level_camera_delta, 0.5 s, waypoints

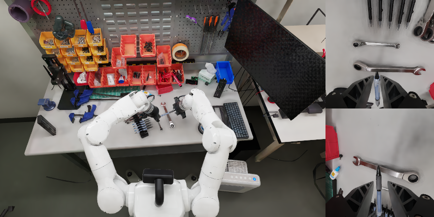R 77 1090 666, -31 90 30, 38 41 -83, 23. L -20 1111 639, 40 90 18, -41 0 91, 10. Camera 1216, 0 85 53, 100 0 0

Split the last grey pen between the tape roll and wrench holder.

R488521510500500501501 L500500500500500500490
